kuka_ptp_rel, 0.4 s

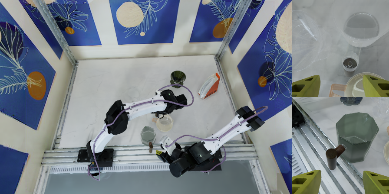R joints 120 55 28 -32 49 55, 9 -61 126, 49 66 -57, 78 -62 -4, 47. L joints -67 127 115 -79 -29 -69, 241 -58 120, 43 22 -88, 9 -98 -20, 48. Camera -187 -2 971, 51 1 -86, -2 -100 -3

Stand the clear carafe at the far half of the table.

R: PTP_REL {A1 -0.41, A2 0.57, A3 -0.21, A4 1.07, A5 -0.48, A6 -0.52}
R: GRIP(46.4)
L: PTP_REL {A1 0.13, A2 -0.01, A3 -5.51, A4 5.46, A5 -0.03, A6 0.05}
L: GRIP(46.8)
